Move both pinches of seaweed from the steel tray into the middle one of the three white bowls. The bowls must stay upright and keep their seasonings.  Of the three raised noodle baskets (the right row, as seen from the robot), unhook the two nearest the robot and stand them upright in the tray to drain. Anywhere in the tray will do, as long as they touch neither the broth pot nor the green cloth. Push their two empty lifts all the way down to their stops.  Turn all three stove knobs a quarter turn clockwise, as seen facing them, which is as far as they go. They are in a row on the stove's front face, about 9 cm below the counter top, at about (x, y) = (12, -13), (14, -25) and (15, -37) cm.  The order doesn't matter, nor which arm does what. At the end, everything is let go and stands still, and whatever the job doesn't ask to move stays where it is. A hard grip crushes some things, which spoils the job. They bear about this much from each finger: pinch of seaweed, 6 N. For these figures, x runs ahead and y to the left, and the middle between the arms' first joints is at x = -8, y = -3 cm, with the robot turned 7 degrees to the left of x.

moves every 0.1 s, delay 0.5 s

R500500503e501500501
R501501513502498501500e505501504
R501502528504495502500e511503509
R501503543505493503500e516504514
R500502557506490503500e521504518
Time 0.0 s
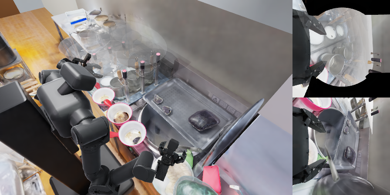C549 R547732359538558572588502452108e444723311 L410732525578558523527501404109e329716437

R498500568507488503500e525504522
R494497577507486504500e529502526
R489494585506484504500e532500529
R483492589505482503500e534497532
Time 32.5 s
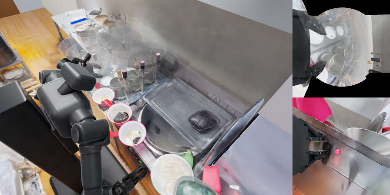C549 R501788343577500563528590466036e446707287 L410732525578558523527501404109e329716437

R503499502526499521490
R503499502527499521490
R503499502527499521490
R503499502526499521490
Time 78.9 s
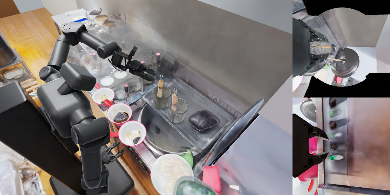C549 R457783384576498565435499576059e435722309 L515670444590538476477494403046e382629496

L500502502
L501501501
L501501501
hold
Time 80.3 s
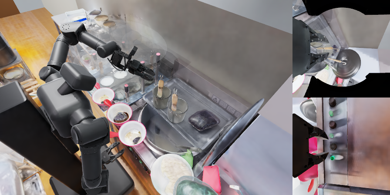C549 R457783384576498565435499576059e435722309 L512672450589542480481493402034e379629496

L487495534501493503487
L488494533502493503493
L489497535501493503500
L491497536501493503500
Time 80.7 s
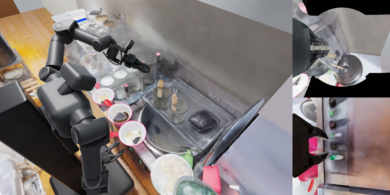C549 R457783384576498565435499576059e435722309 L506669463588547489490494401014e370627496

L492499536501493504500
L493499534502493503500
L493501536502492503500
L493503532501493504500
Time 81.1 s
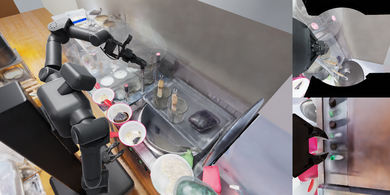C549 R457783384576498565435499576059e435722309 L501668476586552498500496400000e365626495

L495508526500495503500
L496514522501496502500
L497525512
L498529504
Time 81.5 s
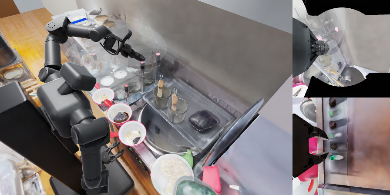C549 R457783384576498565435499576059e435722309 L497669491582556508511499401000e363626495

L498534498
L499535499
L499537498
L496545497
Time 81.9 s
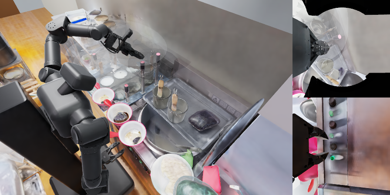C549 R457783384576498565435499576059e435722309 L496674500580559514517501401000e363627496

L494545497
L494545497498501502500
L494547497
L494546497498500503500
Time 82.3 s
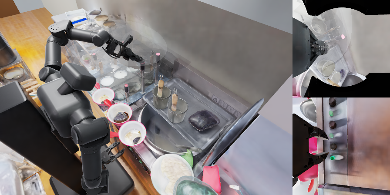C549 R457783384576498565435499576059e435722309 L497685500581557515517501402000e363632497

L494546497499500503500
L494548497499500503500
L494534497499500503500
L494527497499500503500
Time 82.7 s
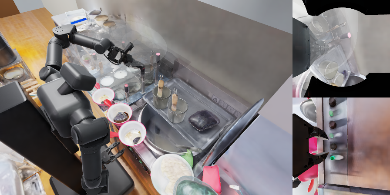C549 R457783384576498565435499576059e435722309 L497699500582556514517500401000e364638499

L496525497
L496525497
L496521497
L496514498
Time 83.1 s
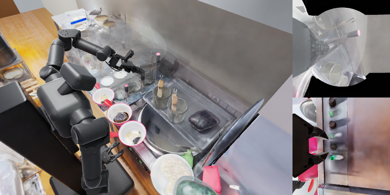C549 R457783384576498565435499576059e435722309 L497712500581557514517500401000e366643500

L494512498499501503500
L493495497499501504500
L492479497499500504500
L490463497500500501522
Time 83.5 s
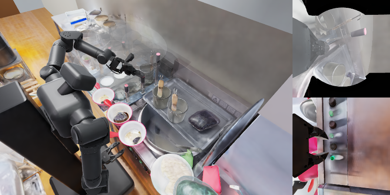C549 R457783384576498565435499576059e435722309 L497717500582556514517500402000e367645500

L489453498501500498522
L480454497501500498540
L474455495501501499540
L484471497500501499534
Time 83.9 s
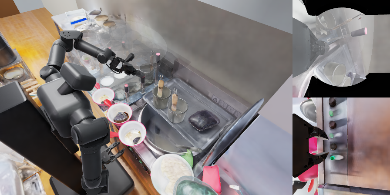C549 R457783384576498565435499576059e435722309 L495715499579560513517499401000e365643500

L497486499500500498519
L500498498500500500508
hold
hold
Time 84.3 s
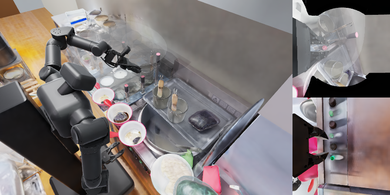C549 R457783384576498565435499576059e435722309 L486699498579560513517500401041e357639498

hold
hold
hold
hold
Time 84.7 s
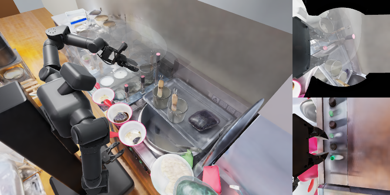C549 R457783384576498565435499576059e435722309 L486696498579559513517499401060e353638497

hold
hold
hold
hold
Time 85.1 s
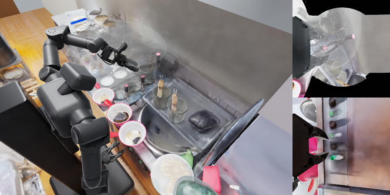C549 R457783384576498565435499576059e435722309 L486695498580559513517500401060e353638497

hold
hold
hold
hold
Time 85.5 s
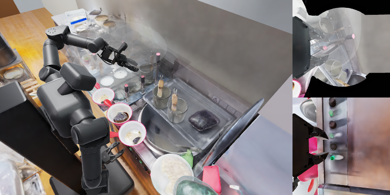C549 R457783384576498565435499576059e435722309 L486695498580559513517500401060e353638497

hold
hold
hold
hold
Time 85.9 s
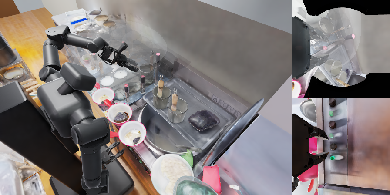C549 R457783384576498565435499576059e435722309 L486695498580559513517500401060e353638497

done
